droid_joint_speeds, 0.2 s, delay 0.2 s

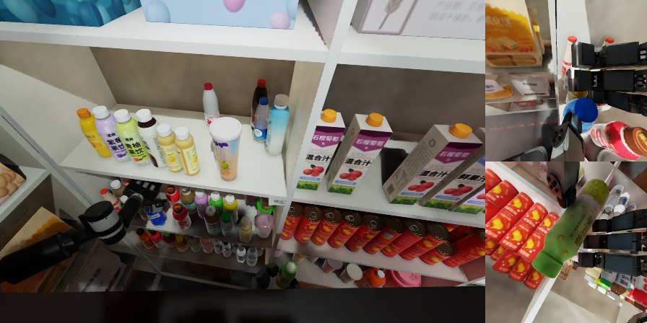R joints 68 -89 -101 -77 -120 -22 4, 252 -166 76, 86 -50 -10, -51 -86 -6, 27, tips -112 -60 135, -119 -122 124, -81 -124 122, -49 -131 117. L joints -74 -57 119 -111 -124 -57 135, 514 394 172, -24 50 -83, 85 53 7, 0, tips -112 69 128, -113 117 128, -51 82 91, -31 101 83. Torso joints 356. Base. Camera 40 0 951, 68 -1 -74, -1 -100 0

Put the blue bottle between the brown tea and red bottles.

[0.00, 0.00, 0.00, 0.00, 0.00, 0.00, 0.00, 0.78, 0.000, 0.000, 0.000, 0.000, 0.000, 0.000, 0.000, 0.000, 0.000, 0.000, 0.000, 0.000, 0.04, -0.08, 0.03, -0.04, 0.09, -0.06, 0.04, 1.00, 0.000, 0.000, 0.000, 0.000, 0.000, 0.000, 0.000, 0.000, 0.000, 0.000, 0.000, 0.000, 0.000, 0.000, 0.000, 0.00]
